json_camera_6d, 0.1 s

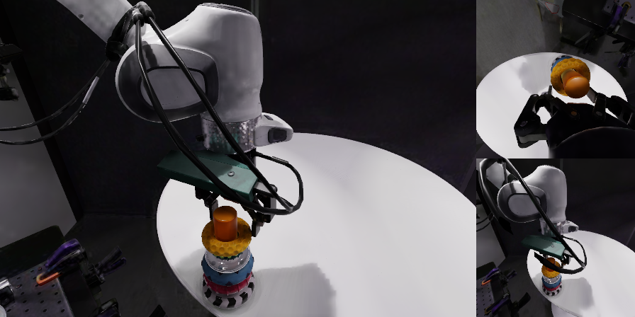R -7 123 475, 1 87 48, -88 -22 42, 83. Camera 481, -2 -87 -49
{"arm": {"position": [-0.007, 0.123, 0.475], "rotation": [-0.473, 0.433, -0.767, -0.881, -0.219, 0.420], "gripper": 0.083}}

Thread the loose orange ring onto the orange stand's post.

{"arm": {"position": [-0.008, 0.121, 0.475], "rotation": [-0.473, 0.440, -0.763, -0.881, -0.218, 0.420], "gripper": 0.088}}
